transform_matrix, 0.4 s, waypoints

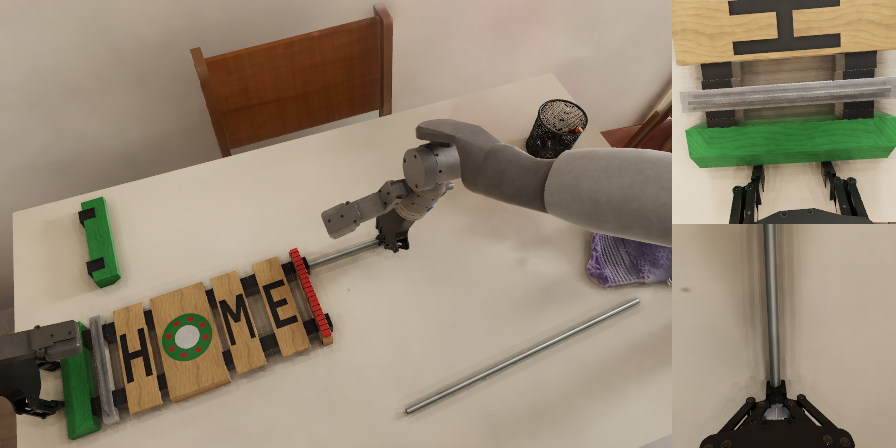R 529 -210 11, 17 17 -97, 98 3 17, 0. L 456 353 18, 4 -25 -97, -100 -3 -3, 55. Camera 121 20 811, 50 -18 -85, -33 -94 0
right matrix: -0.062 0.984 0.166 0.529 0.984 0.032 0.175 -0.210 0.167 0.174 -0.971 0.011; gripper: 0.000
left matrix: 0.020 -0.999 0.041 0.456 -0.967 -0.030 -0.252 0.353 0.253 -0.034 -0.967 0.018; gripper: 0.055

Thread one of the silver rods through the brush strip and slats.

right matrix: -0.067 0.984 0.164 0.528 0.983 0.037 0.181 -0.181 0.172 0.173 -0.970 0.011
left matrix: 0.019 -0.999 0.040 0.456 -0.967 -0.029 -0.253 0.353 0.254 -0.034 -0.967 0.018; gripper: 0.056
